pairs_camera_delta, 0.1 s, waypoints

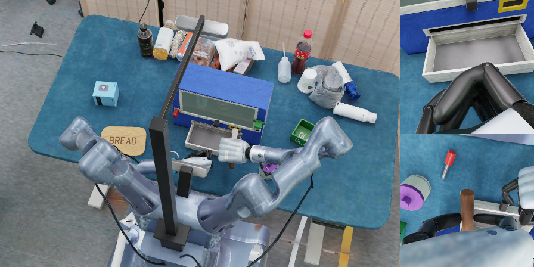R 114 85 1837, 8 28 96, -99 -8 10, 16, tips -1 96 113, -14 114 143, -20 78 90, -37 80 83, -54 81 72. L 8 80 1944, 19 -35 92, 93 35 -5, 22, tips -1 96 118, 19 116 148, 19 79 82, 36 83 73, 54 83 67. Camera 1787, 0 -49 -87

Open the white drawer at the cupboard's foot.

R: position x=-2 y=-7 z=+4 rotation rx=+1.6 ry=-0.5 rz=-7.5 grip=-16 thumb thumb_x=+0 thumb_y=+0 thumb_z=+1 index index_x=+0 index_y=-1 index_z=+0 little little_x=+0 little_y=+0 little_z=+0 | L: position x=-20 y=-3 z=-5 rotation rx=-1.0 ry=+1.4 rz=+2.1 grip=+7 thumb thumb_x=+0 thumb_y=+0 thumb_z=-1 index index_x=+0 index_y=-2 index_z=-1 ring ring_x=+0 ring_y=+0 ring_z=+0
